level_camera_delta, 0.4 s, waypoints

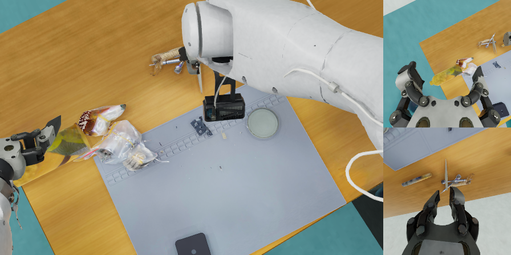R 22 833 334, -8 98 20, -99 -5 -13, 23. L -268 701 184, -4 61 79, 100 3 2, 121. Camera 916, 0 97 24, 100 0 0

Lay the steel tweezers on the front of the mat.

R495503497500496498501
